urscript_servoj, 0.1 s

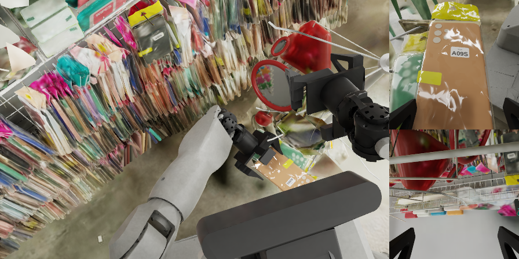R joints -10 -67 18 155 66 25 83, 387 -213 1103, 78 2 -62, 0 100 4, 89. L joints 22 4 -60 -54 -18 -32 77, 300 -184 572, -65 -49 -57, -53 84 -12, 89. Camera 147 92 1940, 23 -7 -97, -31 -95 0
servoj([-0.1800, -1.1704, 0.3208, 2.7098, 1.1501, 0.4399, 1.4428]) # right
rq_move(2) # right
servoj([0.3754, 0.0767, -1.0525, -0.9498, -0.3120, -0.5660, 1.3393]) # left
rq_move(2) # left

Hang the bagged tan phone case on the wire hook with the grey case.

servoj([0.3725, 0.0626, -1.0607, -0.9392, -0.3278, -0.5656, 1.3188]) # left
